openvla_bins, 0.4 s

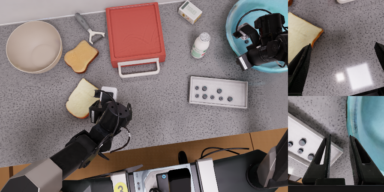R 328 -120 908, -14 1 99, 86 -49 13, 24. L -96 29 857, 7 -46 89, 99 11 -2, 94. Camera 987, 0 -22 -98

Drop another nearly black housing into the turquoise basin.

104 168 136 127 132 143 69 128 128 128 128 128 128 255
